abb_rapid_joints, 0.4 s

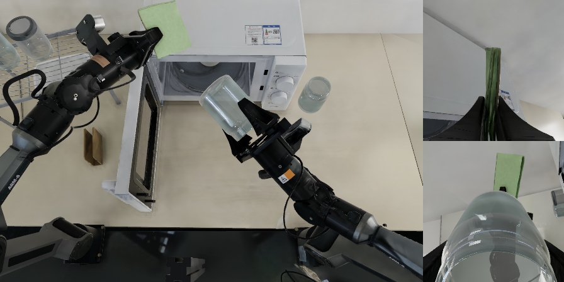R joints 49 50 -19 9 -42 99, 211 -85 361, 70 67 24, -5 39 -92, 74. L joints -27 76 -68 -35 14 -11, 380 80 394, 80 -54 -26, -22 -67 71, 7. Camera -47 -48 866, 38 2 -93, 1 -100 -2
T_ROB_R: MoveAbsJ [48.6,49.5,-19.2,9.4,-42.1,99.1], vmax, fine, tool0;
T_ROB_R: g_MoveTo 74.3;
T_ROB_L: MoveAbsJ [-27.2,76.2,-68.1,-35.3,13.7,-11.4], vmax, fine, tool0;
T_ROB_L: g_MoveTo 7.4;

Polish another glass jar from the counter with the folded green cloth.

T_ROB_R: g_MoveTo 33.1;
T_ROB_L: MoveAbsJ [-16.7,72.8,-70.7,-30.2,27.6,-10.4], vmax, fine, tool0;
T_ROB_L: g_MoveTo 0.0;
